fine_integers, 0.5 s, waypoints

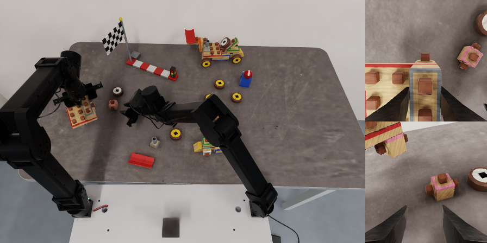R 390 205 59, 27 87 -41, 94 -33 -8, 36. L 367 335 140, 24 11 -96, 45 -89 1, 31. Camera -142 -32 836, 52 -1 -86, 0 -100 1
38997,20469,5927,-18159,-12172,-11018,3643,36687,33546,13972,-29750,-7127,-4111,3108

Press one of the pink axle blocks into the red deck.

42426,21210,5990,-15464,-13334,-10997,3561,36193,35206,14747,-29522,-7808,-3927,0
